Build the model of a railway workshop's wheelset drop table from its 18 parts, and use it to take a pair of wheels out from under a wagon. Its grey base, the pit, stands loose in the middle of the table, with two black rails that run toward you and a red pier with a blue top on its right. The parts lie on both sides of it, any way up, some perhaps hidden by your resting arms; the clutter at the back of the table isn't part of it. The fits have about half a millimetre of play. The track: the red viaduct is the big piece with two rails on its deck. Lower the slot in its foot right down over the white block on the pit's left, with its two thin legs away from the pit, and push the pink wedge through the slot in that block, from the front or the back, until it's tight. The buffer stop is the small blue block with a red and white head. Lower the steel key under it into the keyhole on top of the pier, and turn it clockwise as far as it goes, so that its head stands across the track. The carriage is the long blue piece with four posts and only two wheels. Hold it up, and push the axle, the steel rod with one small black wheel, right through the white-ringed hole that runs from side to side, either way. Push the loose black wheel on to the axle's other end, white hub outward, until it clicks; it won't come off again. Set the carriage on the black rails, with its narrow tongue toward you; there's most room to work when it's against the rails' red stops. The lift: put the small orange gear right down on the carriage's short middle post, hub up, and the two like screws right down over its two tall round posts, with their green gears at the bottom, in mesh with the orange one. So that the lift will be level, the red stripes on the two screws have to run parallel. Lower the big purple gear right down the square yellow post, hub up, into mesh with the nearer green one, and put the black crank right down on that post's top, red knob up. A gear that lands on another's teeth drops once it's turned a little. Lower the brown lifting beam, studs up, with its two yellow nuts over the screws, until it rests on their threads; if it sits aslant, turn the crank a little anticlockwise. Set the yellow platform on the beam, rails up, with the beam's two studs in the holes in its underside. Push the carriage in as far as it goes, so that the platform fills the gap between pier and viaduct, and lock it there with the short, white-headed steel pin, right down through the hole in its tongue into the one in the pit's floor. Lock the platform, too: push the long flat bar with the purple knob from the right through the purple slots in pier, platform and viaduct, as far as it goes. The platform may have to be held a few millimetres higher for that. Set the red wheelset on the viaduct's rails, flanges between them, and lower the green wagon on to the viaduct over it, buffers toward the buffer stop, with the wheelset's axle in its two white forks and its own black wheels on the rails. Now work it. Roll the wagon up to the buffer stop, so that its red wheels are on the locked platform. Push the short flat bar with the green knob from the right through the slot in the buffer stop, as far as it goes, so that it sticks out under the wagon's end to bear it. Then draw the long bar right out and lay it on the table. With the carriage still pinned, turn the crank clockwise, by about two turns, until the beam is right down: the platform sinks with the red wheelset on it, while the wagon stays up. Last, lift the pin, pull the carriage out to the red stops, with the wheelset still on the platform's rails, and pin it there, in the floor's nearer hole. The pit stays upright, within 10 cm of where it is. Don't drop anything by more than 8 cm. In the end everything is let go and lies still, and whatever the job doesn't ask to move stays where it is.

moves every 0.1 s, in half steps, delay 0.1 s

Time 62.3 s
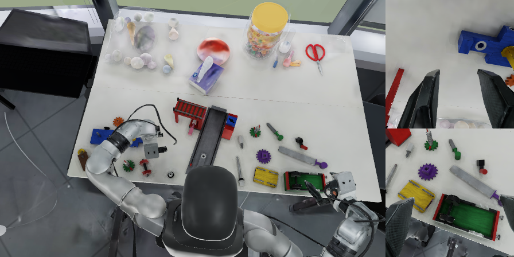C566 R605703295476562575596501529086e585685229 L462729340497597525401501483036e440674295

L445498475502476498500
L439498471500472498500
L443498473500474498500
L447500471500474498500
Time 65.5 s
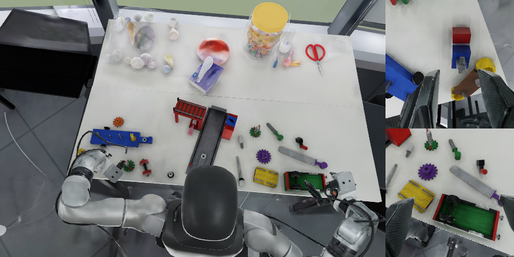C566 R605703295476562575596501529086e585685229 L418735311481597517441503419036e433661270

L496500496
hold
hold
hold
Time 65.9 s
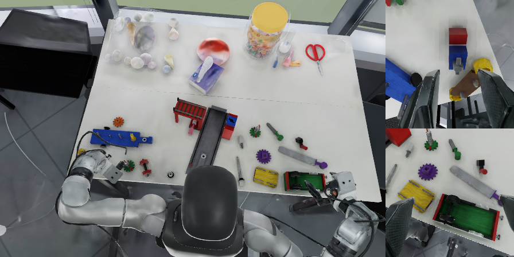C566 R605703295476562575596501529086e585685229 L418735311481597516441502419036e433662270

hold
L496512502
L494522505
L494520505
L494518505
L494518505
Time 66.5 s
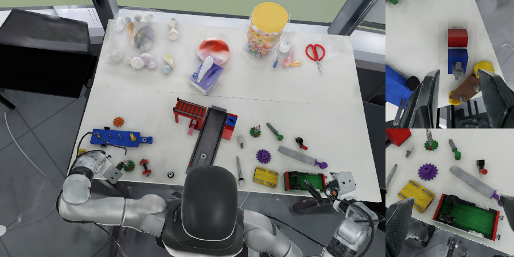C566 R605703295476562575596501529086e585685229 L417737311480597516442502419036e432663271

L496520504
L496518502
L498514502
L498514502
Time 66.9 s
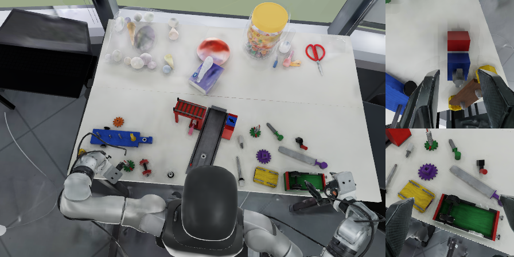C566 R605703295476562575596501529086e585685229 L416741312480597516442502419036e432664273

L498514504
L498512502
L498506502
hold
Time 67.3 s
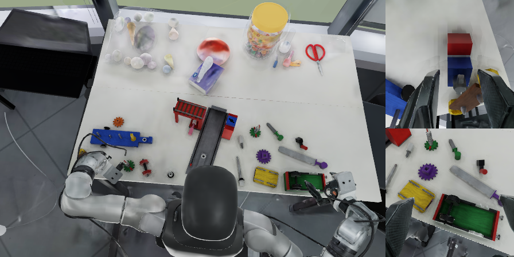C566 R605703295476562575596501529086e585685229 L415742312480597516442502419036e432666274

hold
hold
hold
hold
hold
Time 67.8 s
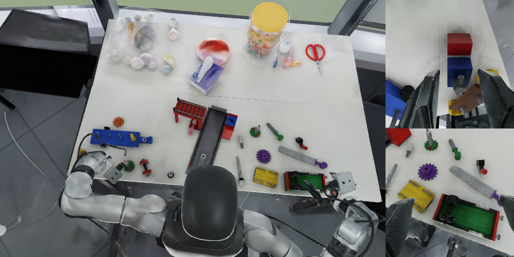C566 R605703295476562575596501529086e585685229 L415743312480597516442502419036e432666274

hold
L500500500502500500471
L500500500502500500471
L500500500500500500484
L500500500500500498489
